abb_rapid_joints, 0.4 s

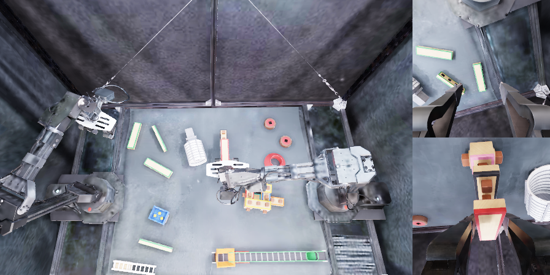R joints -1 17 7 -33 67 -76, 119 -40 104, 51 2 -86, 0 100 2, 31. L joints 68 -29 27 0 92 -3, 185 400 236, 0 1 -100, 34 94 1, 55. Camera -188 18 1056, 40 2 -92, 0 -100 -2
T_ROB_R: MoveAbsJ [-1.4,17.4,6.8,-33.4,66.9,-76.4], vmax, fine, tool0;
T_ROB_R: g_MoveTo 30.5;
T_ROB_L: MoveAbsJ [68.0,-28.8,27.2,0.5,91.8,-2.7], vmax, fine, tool0;
T_ROB_L: g_MoveTo 54.9;

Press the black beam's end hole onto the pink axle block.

T_ROB_R: MoveAbsJ [-1.4,17.5,7.4,-33.3,66.6,-76.3], vmax, fine, tool0;
T_ROB_R: g_MoveTo 0.0;
T_ROB_L: g_MoveTo 56.1;
